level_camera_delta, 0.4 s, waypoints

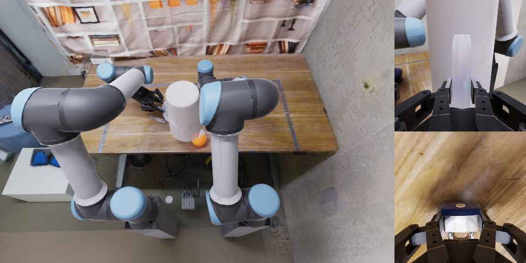R 27 991 751, 0 100 0, 69 0 -72, 49. L -174 797 585, 86 21 -46, -47 0 -88, 26. Camera 1011, -2 87 49, 100 2 0

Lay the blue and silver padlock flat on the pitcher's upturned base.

R498440499500500500460 L500500500500500500475
